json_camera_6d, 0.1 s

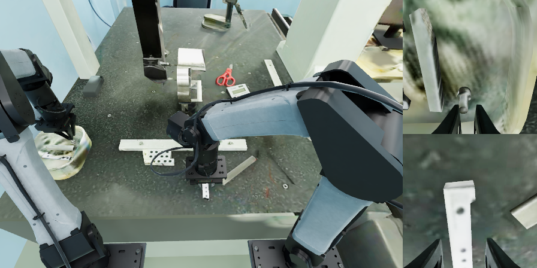R 13 140 580, 2 66 75, 100 -3 0, 36. L -417 3 646, -1 66 75, 3 -75 66, 15. Camera 559, 2 -65 -76
{"right": {"position": [0.013, 0.140, 0.580], "rotation": [-0.025, -0.747, 0.664, 0.999, -0.032, 0.001], "gripper": 0.036}, "left": {"position": [-0.417, 0.003, 0.646], "rotation": [-1.000, -0.028, 0.011, 0.028, -0.754, 0.656], "gripper": 0.015}}

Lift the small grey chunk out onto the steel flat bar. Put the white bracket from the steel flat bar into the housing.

{"right": {"position": [0.060, 0.108, 0.550], "rotation": [0.081, -0.748, 0.658, 0.997, 0.054, -0.061], "gripper": 0.045}, "left": {"position": [-0.395, -0.015, 0.610], "rotation": [-0.997, -0.064, 0.043, 0.076, -0.749, 0.658], "gripper": 0.035}}
